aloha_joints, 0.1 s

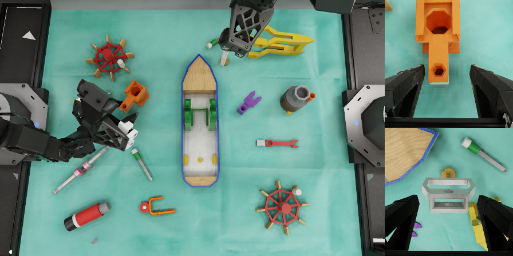R joints -25 7 13 1 55 -6, 178 -77 151, 9 26 -96, 94 -33 0, 56. L joints -22 4 57 76 46 -142, 34 172 41, 58 -42 -70, -58 -82 1, 45. Camera -133 2 687, 19 1 -98, 1 -100 -1
[-0.379, 0.077, 0.996, 1.329, 0.795, -2.477, 0.70, -0.442, 0.126, 0.227, 0.016, 0.953, -0.102, 0.87]

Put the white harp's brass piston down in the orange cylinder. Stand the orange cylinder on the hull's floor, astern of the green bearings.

[-0.364, 0.089, 1.004, 1.335, 0.788, -2.485, 0.69, -0.444, 0.142, 0.235, 0.018, 0.959, -0.107, 0.86]
